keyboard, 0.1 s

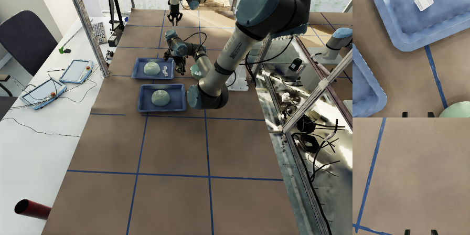R -13 822 1633, 0 100 0, 98 0 22, 30. L 50 895 1070, 28 96 1, 38 -12 92, 30. Camera 999, 0 81 59, 100 0 0

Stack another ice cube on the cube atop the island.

R> x1 L> d27 r4 w17 i1 e1 l1
